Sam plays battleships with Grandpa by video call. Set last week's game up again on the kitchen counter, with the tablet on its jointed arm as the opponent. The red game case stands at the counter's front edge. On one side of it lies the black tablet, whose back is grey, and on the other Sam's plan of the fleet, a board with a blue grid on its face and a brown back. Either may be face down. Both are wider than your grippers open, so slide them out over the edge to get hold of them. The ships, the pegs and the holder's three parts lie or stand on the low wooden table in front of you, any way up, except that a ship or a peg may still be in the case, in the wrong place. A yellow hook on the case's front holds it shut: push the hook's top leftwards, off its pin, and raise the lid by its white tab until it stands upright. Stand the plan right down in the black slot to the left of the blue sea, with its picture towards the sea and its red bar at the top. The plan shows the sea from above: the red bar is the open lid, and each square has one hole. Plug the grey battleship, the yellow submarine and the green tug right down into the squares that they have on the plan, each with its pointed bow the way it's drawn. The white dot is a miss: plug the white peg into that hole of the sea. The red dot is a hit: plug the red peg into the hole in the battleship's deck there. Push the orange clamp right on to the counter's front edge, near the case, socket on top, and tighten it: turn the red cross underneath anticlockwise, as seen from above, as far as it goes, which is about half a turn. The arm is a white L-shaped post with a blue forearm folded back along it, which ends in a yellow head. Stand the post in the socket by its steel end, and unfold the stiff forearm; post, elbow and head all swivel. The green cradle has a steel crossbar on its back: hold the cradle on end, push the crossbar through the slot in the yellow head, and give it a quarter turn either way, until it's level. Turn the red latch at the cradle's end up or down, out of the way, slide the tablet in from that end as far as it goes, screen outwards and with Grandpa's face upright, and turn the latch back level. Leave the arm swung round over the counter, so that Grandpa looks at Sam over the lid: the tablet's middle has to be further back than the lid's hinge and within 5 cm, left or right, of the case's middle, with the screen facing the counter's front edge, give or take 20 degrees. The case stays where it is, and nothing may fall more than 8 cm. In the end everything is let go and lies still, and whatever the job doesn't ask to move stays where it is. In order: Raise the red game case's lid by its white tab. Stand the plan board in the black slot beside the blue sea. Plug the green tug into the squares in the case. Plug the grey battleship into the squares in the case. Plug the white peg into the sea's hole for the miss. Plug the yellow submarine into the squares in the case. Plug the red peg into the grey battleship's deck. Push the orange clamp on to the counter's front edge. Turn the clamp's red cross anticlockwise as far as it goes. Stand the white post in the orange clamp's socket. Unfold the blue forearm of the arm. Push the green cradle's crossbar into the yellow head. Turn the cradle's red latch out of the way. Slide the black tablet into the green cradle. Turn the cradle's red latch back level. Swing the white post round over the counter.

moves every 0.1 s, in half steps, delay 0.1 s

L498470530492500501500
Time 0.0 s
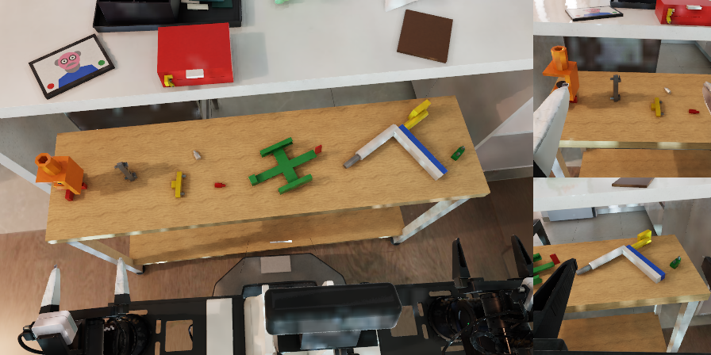C568 R596661289493501600600505507101 L425659275486498599599495514101

L498442560482502503500
L497448578476502500500
L495464582476502498500
L497480576478502499500
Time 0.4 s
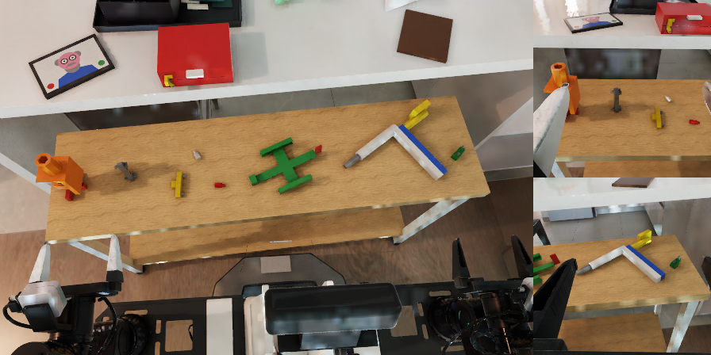C568 R596661289493501600600505507101 L425648285486504599599497514101

L499492574482504501500
L499496578484504501500
L495502578484502499500
L495510578484502499500
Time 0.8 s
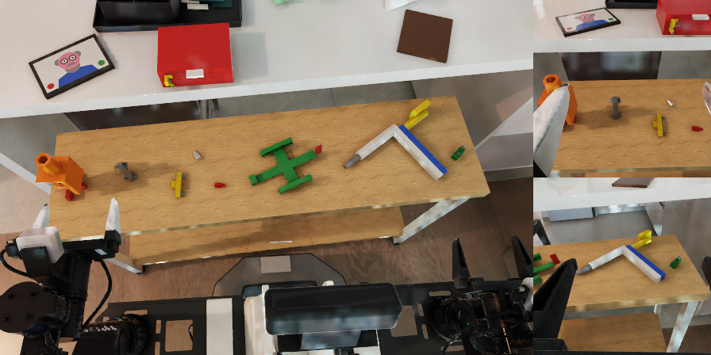C568 R596661289493501600600505507101 L424645299488514598599499512101

L495518578486502499500
L495524576486502499500
L503528576486504499500
L509530577488504499500
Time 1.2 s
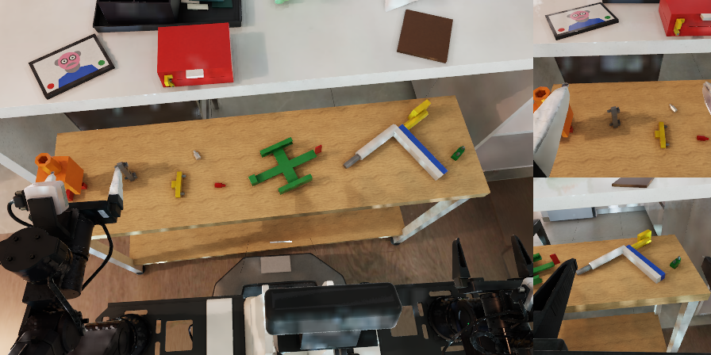C568 R596661289493501600600505507101 L423646313489520597599500511101

L513530573488506499500
L526532568490508499460
L536530567492508499460
L542532565492510499460
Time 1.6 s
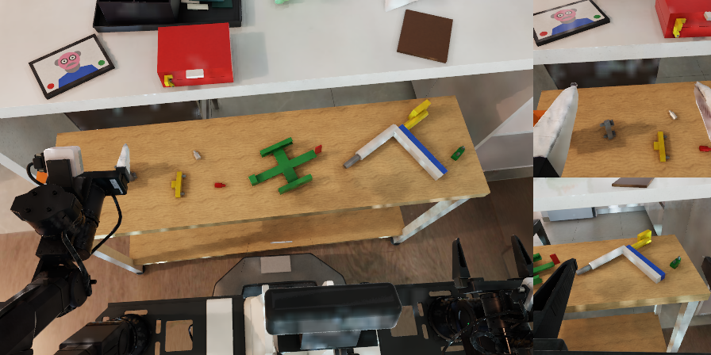C568 R596661289493501600600505507101 L425650326492525596600501508078

L542532565494510500460
L540530565494508500460
L540530563494508500460
L542528565494510498476
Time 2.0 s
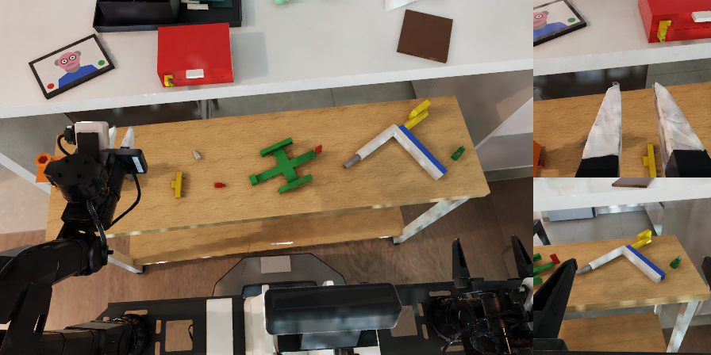C568 R596661289493501600600505507101 L433654338497528596600501502016

L542530565494510498493
L542530563494510500500
L542530563494510500500
L542530563494510500500
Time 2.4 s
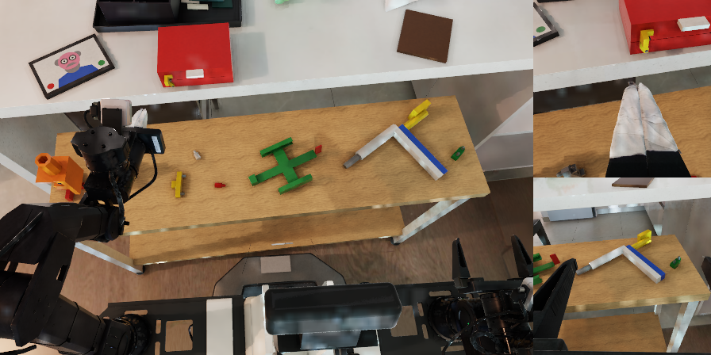C568 R596661289493501600600505507101 L439658351503530595600501497000

L538530559494508500500
L528524538496506498500
L524520530496506498500
L522518530496504500500
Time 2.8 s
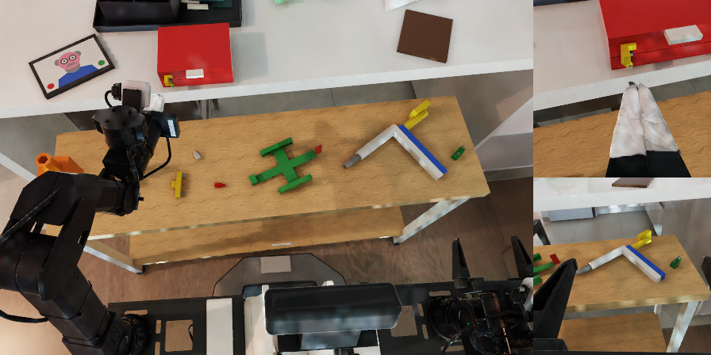C568 R596661289493501600600505507101 L445662360507532594600501492000

L522512530498504500500
L520516523
L517514519496504500500
L515512515
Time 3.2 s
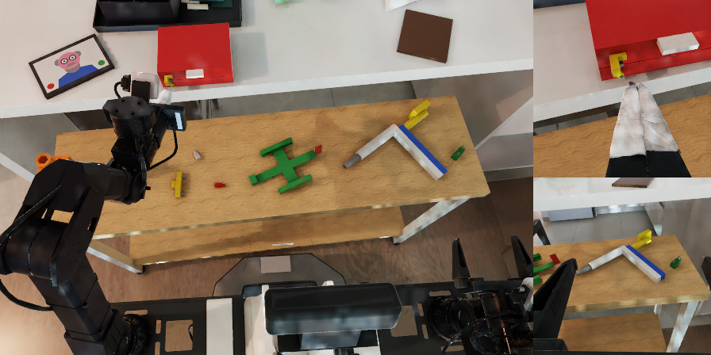C568 R596661289493501600600505507101 L448663365509532594600501490000

L511510513
L513512513498504498500
L513512513
L511510511
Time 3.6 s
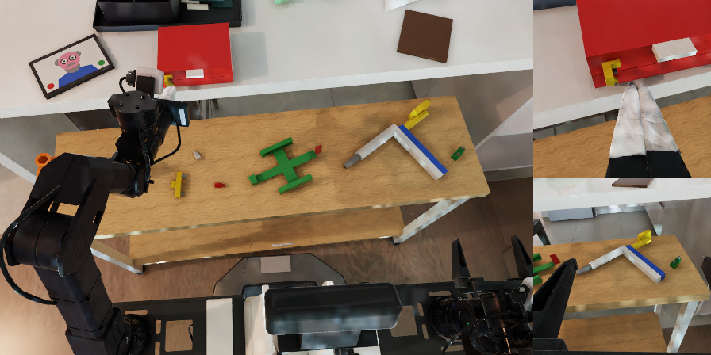C568 R596661289493501600600505507101 L450664368511533594599500489000

L508508507
L508506501
L506506498
L506506498
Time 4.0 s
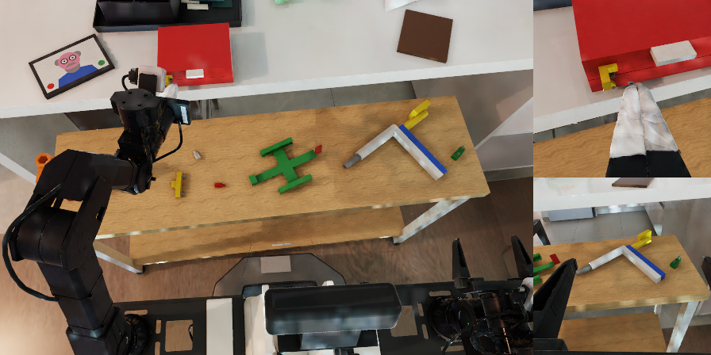C568 R596661289493501600600505507101 L450665369511533594599500488000

L504506498
L504506498
L502504500
L502504500
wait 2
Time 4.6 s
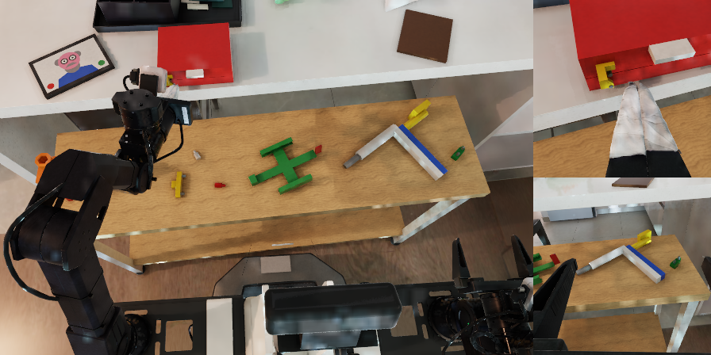C568 R596661289493501600600505507101 L451665369511533594599500488000

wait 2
L497508518
L494516534498500502500
L484518533
L472516522
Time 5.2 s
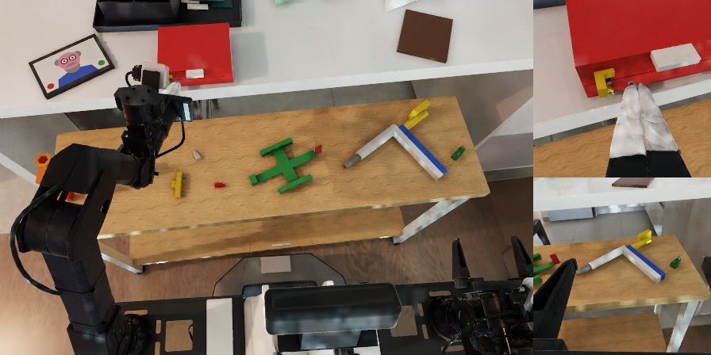C568 R596661289493501600600505507101 L451667373512534593599500487000

L469510508
L470508502
L470506498
L468510498
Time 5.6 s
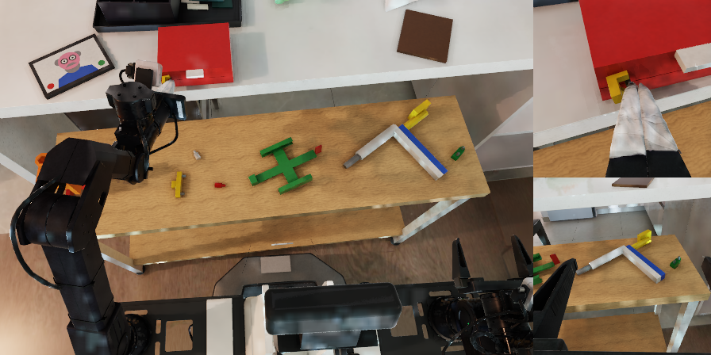C568 R596661289493501600600505507101 L447669374513534593599500487000

L493504480502500500500
L521500461504500500500
L544500471508502499500
L555492492514504499500
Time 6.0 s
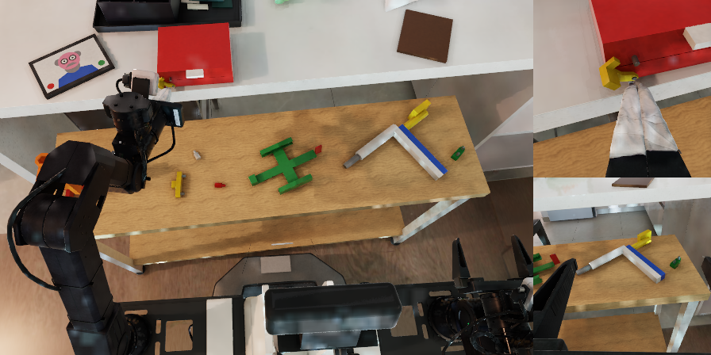C568 R596661289493501600600505507101 L447670370512533594599500487000

L546496503514502499500
L528506502506502498500
L522508501506502500500
L520502503508500501500
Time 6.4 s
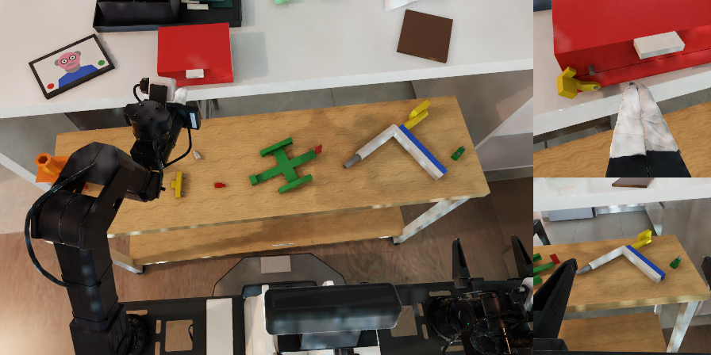C568 R596661289493501600600505507101 L454669370514525596599500486000

L524502504506502498500
L520504503504502498500
L514502503504500500500
L514502503506500500500
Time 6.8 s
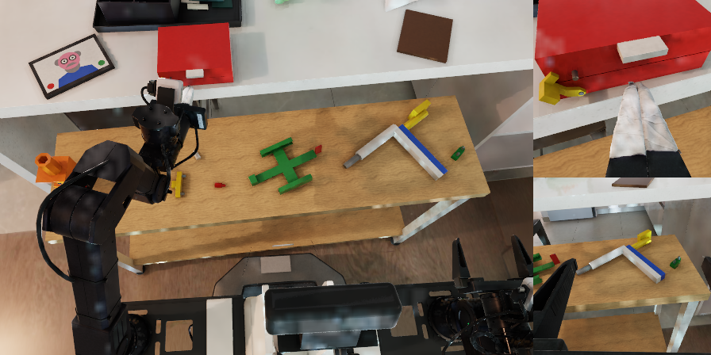C568 R596661289493501600600505507101 L458669371514521597599500485000

L516500503
L516500503504502500500
L510500503
hold
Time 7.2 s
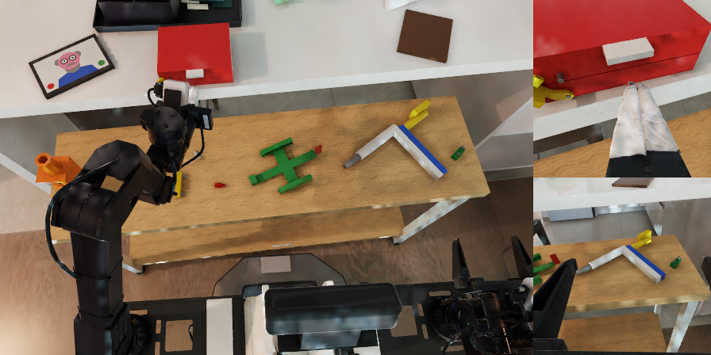C568 R596661289493501600600505507101 L461669371515518597599500485000

hold
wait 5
L497498516
L496498534502500498500
L494486536
